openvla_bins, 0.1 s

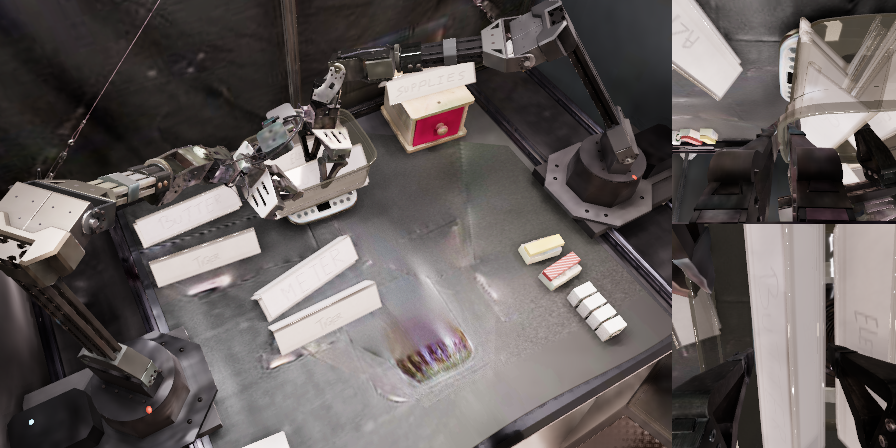R -36 -98 1091, -22 78 59, -41 -62 67, 62. L -72 -59 1022, 66 16 74, -40 -75 52, 3. Camera 928, 0 -57 -82

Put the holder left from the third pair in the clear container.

128 128 129 128 128 128 84 128 128 128 128 128 128 0
